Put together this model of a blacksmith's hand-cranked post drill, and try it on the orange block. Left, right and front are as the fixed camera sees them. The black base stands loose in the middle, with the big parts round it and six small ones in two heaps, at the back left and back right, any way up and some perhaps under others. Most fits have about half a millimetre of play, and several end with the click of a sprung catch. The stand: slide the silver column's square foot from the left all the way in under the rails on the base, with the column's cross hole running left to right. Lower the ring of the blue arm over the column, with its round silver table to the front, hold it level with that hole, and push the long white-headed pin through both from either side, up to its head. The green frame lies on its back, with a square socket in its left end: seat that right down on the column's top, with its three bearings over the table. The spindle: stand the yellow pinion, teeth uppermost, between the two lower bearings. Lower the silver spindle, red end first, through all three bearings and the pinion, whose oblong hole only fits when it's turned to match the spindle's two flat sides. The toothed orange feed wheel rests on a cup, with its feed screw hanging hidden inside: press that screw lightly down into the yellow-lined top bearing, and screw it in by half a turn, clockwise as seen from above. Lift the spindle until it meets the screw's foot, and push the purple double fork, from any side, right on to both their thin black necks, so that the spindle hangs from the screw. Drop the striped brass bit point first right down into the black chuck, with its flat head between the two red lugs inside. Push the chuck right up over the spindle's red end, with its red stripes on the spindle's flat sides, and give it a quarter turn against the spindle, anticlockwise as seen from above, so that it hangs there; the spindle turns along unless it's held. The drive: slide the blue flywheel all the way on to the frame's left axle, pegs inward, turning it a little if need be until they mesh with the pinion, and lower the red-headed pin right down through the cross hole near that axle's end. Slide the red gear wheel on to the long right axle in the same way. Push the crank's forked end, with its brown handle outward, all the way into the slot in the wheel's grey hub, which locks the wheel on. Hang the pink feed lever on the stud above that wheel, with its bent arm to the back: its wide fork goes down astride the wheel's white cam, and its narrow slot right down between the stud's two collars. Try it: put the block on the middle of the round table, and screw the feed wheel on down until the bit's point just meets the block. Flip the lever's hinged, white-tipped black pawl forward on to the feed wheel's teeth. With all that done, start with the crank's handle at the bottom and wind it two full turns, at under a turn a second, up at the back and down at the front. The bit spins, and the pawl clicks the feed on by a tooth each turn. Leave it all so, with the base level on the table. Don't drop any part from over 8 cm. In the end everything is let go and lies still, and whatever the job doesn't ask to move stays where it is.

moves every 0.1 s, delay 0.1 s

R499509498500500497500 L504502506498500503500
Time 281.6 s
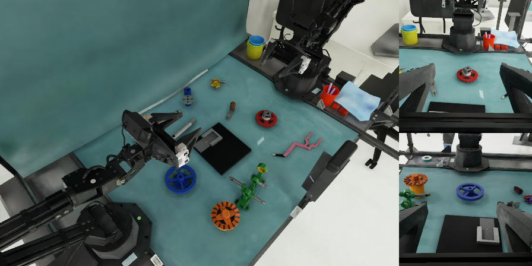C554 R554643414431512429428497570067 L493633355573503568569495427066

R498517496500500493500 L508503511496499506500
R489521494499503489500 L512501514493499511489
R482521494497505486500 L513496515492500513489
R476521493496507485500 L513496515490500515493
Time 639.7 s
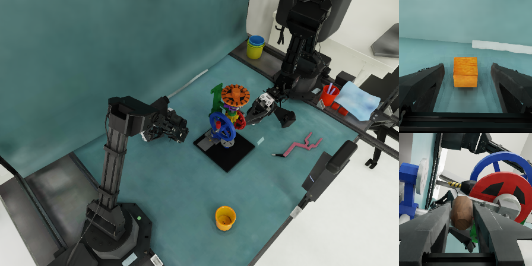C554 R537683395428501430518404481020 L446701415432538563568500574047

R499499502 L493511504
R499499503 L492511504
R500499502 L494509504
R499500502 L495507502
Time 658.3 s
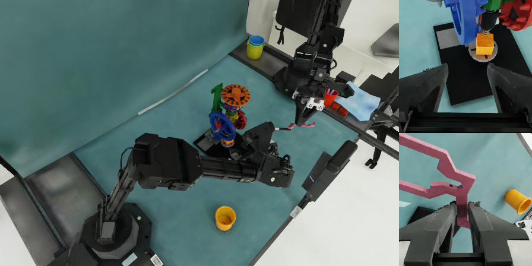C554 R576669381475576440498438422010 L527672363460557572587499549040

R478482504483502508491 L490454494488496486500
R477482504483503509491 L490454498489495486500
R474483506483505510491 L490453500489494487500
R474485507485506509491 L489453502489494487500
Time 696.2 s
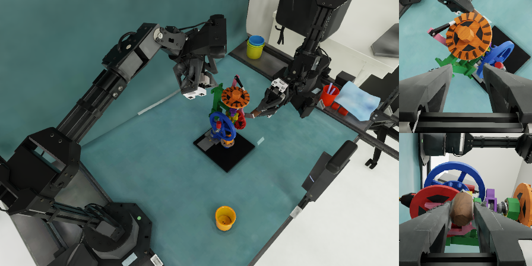C554 R545666388428502431507401489021 L510615374559576528500536407031

R505529493499499500490
R499530500
R495530505500500500490
R492529511
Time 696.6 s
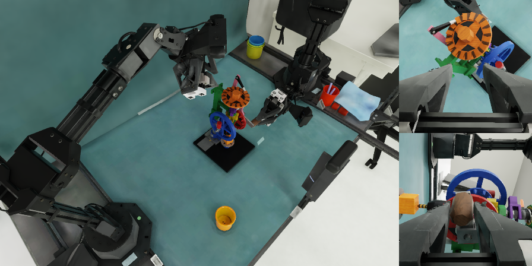C554 R544676388427502431507401490021 L510615374559576528500536407031

R490527515502500499490
R488522518
R487518520
R492512515
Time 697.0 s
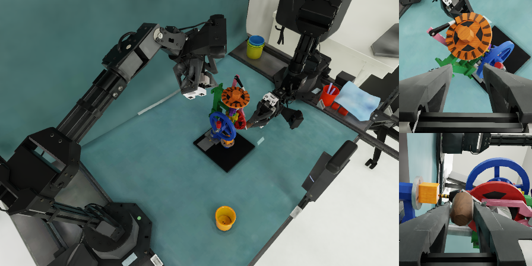C554 R539682393427502431507401489021 L510615374559576528500536407031

R493506513
R494502512500499499490
R493501513
R494501512
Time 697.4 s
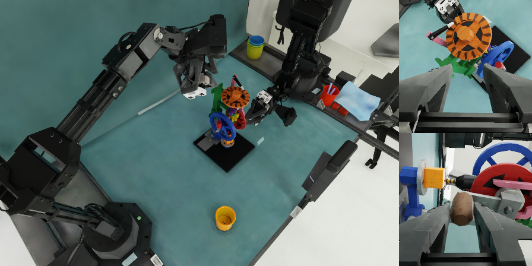C554 R535683397427502431507401489021 L510615374559576528500536407031

R496500509
R498500508
R500500506
R498497504
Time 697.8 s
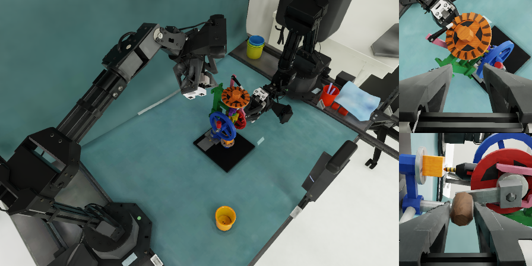C554 R533683399427502431508401489021 L510615374559576528500536407031

R496496501499500500490
R497496501
R499497501
hold
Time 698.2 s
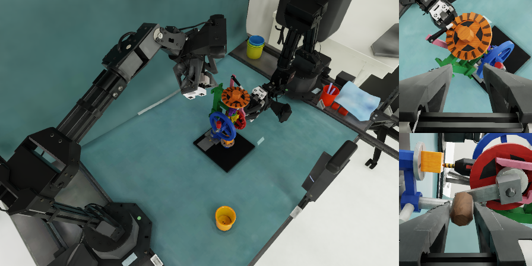C554 R533682400427502431507401489021 L510615374559576528500536407031

hold
hold
hold
hold
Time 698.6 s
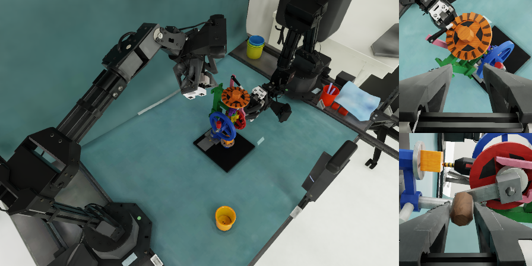C554 R532682400427502431507401489021 L510615374559576528500536407031

hold
hold
hold
R501500500500500500522
R500500500500500500522
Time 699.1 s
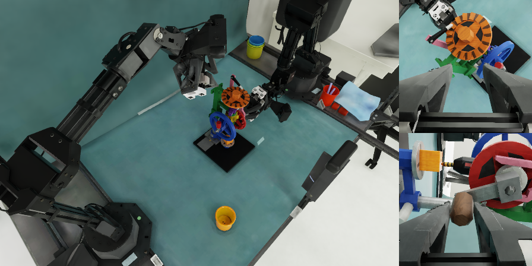C554 R532682400427502431507401490027 L510615374559576528500536407031

R501500500500500500514
hold
R511502510
R522504521501500498500
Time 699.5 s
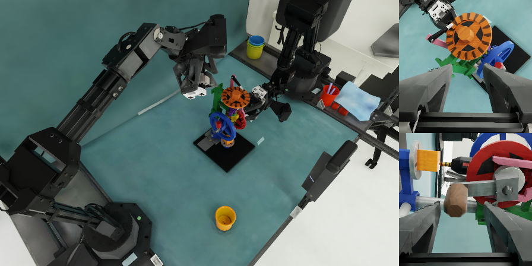C554 R533681400427501431508401491041 L510615374559576528500536407031

R519504518
R514493509500500500500
R512481502498500502500
R511466493495499505500
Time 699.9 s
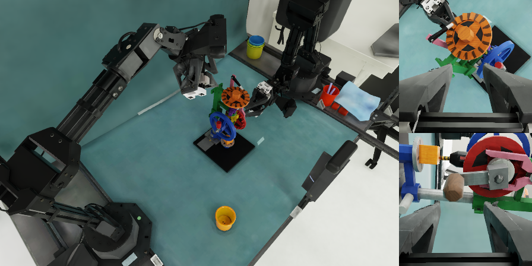C554 R538678405427499432509401492041 L510615374559576528499536407031

R509458486493498506500
R515456491494497505500
R520456498495497503500
R515480508500498499500
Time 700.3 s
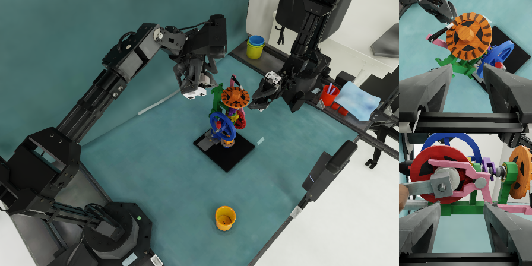C554 R543660402429487430517401502041 L510615374559576528499536407031

R507504514505500496500
R500517516507501494500
R499517514507502494500
R499515511506501495500
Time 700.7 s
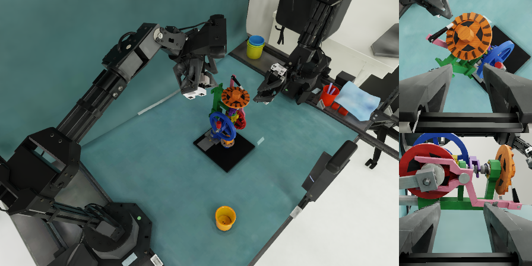C554 R545661406429493430513401497041 L510615374559576528499536407031

R500512506504501496500
R498512506504501497500
R497512506504501497500
R495512506504502497500
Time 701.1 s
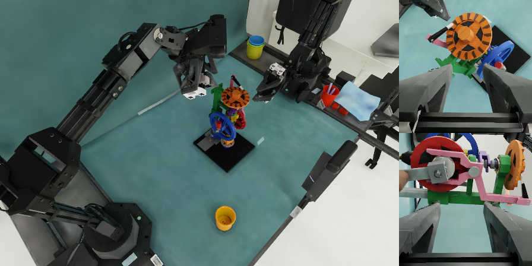C554 R545663408429497430511401494041 L510615374559576528499536407031

R495513506504502497500
R496512505504502497500
R496511504503501497500
R498510503503501497500
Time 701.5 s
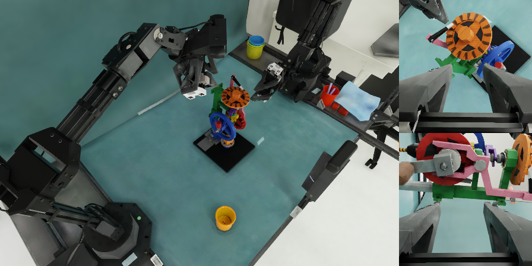C554 R544664409428498431510401492041 L510615374559576528499536407031

R499509502502501497500
R499509501502500497500
R499507501
R499507501
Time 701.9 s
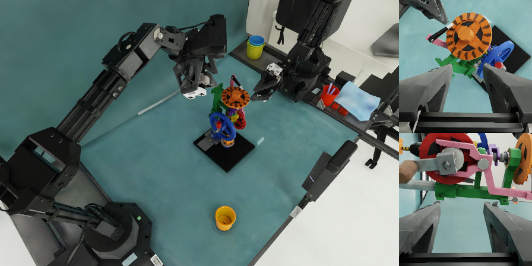C554 R543665410428500431509401491041 L510615374559576528499536407031

R499506501
R499505501
R500503501
R500502500
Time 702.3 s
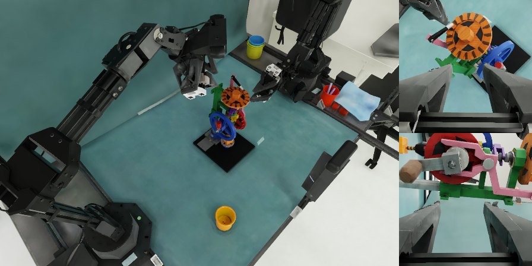C554 R543666410428502431507401490041 L510615374559576528499536407031

hold
hold
hold
hold
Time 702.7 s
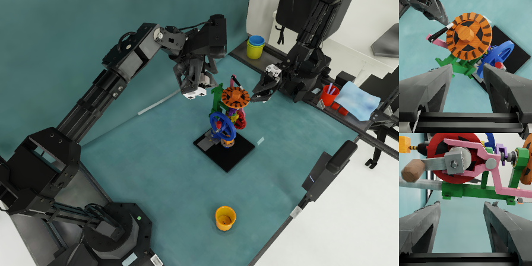C554 R543667410427502431507401490041 L510615374559576528499536407031

hold
hold
hold
hold
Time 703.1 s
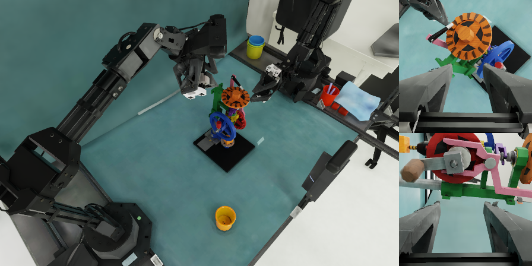C554 R543667410427502431507401490041 L510615374559576528499536407031

hold
hold
hold
hold
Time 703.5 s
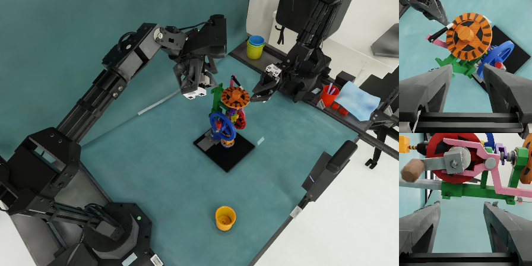C554 R543667410427502431507401490041 L510615374559576528499536407031

hold
hold
hold
hold
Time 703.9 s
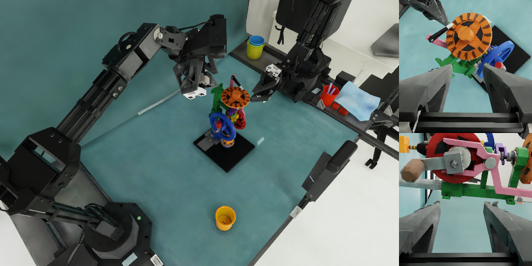C554 R543667410427502431507401490041 L510615374559576528499536407031

done
